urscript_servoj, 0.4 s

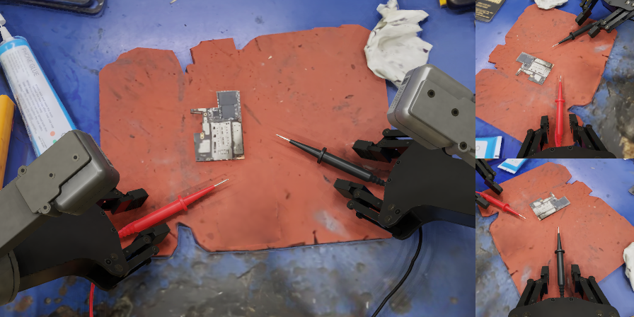R joints 42 68 -92 -83 50 -18 27, 371 -225 18, 36 73 -57, 89 -45 0, 30. L joints -63 34 117 -108 -74 7 30, 331 -48 22, 42 -61 -68, -83 -57 0, 29. Camera 151 -195 710, 32 10 -94, 2 -100 -10
servoj([0.7355, 1.1870, -1.6104, -1.4569, 0.8707, -0.3085, 0.4696]) # right
rq_move(150) # right
servoj([-1.1016, 0.6004, 2.0435, -1.8876, -1.2974, 0.1244, 0.5206]) # left
rq_move(154) # left

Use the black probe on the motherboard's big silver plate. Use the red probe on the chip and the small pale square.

servoj([0.7578, 1.2353, -1.6014, -1.5165, 0.8774, -0.2769, 0.4812]) # right
rq_move(102) # right
servoj([-1.1319, 0.6258, 2.0304, -1.9413, -1.3183, 0.1530, 0.5327]) # left
rq_move(105) # left
